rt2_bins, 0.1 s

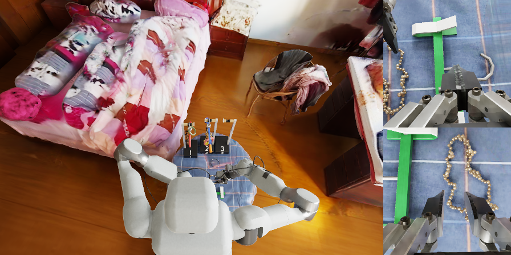R 338 -152 52, 0 50 -87, 100 0 0, 26. L 240 -103 85, -3 -51 -86, -100 2 2, 0. Camera -100 -13 1442, 53 2 -84, 2 -100 -1

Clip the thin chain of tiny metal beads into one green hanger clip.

0 126 128 125 128 129 128 189 128 128 128 128 128 128 255
